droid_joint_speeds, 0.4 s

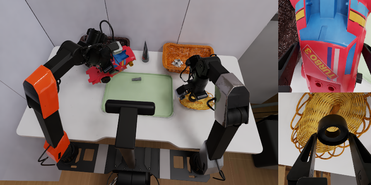R joints 14 108 -90 69 -8 -96, 294 -283 85, 4 -13 -99, 94 35 -1, 45. L joints -30 107 -109 51 0 33, 378 124 201, 51 -32 -80, -79 -53 -30, 90. Camera -109 -34 799, 49 3 -87, 8 -100 1

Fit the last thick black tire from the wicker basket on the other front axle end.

[0.00, -0.01, -0.01, 0.01, 0.01, 0.01, 0.68, 0.00, 0.00, 0.00, 0.00, 0.00, 0.00, 0.47]
